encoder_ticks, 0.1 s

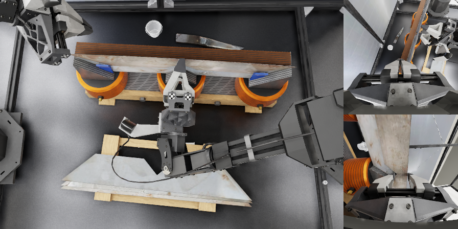R joints 7 39 4 -89 106 41, 140 -36 200, 98 -7 17, -17 -1 99, 43. L joints 38 -22 29 -16 45 31, 197 149 264, 24 -61 -75, -96 -27 -8, 0. Camera -129 -23 805, 26 1 -97, -1 -100 -1
2128,2491,2099,1038,3255,2519,43,2480,1794,2378,1871,2558,2401,0

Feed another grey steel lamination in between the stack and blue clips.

2128,2497,2098,1038,3257,2514,30,2480,1794,2378,1871,2558,2401,0
